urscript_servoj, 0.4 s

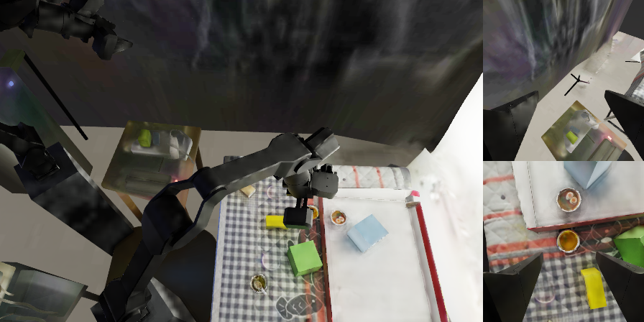R joints -5 126 105 -56 14 45, 474 -336 70, 21 -26 -94, -79 -61 -1, 68. L joints -1 69 74 -44 -1 1, 350 243 290, 78 -1 -63, -2 -100 -1, 86. Camera 147 -468 790, 34 39 -86, 76 -65 0
servoj([-0.0923, 2.1924, 1.8344, -0.9704, 0.2425, 0.7865]) # right
rq_move(53) # right
servoj([-0.0260, 1.2005, 1.2954, -0.7728, -0.0092, 0.0103]) # left
rq_move(0) # left

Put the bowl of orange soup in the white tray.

servoj([-0.1059, 2.2197, 1.8110, -0.9143, 0.2389, 0.7629]) # right
rq_move(51) # right
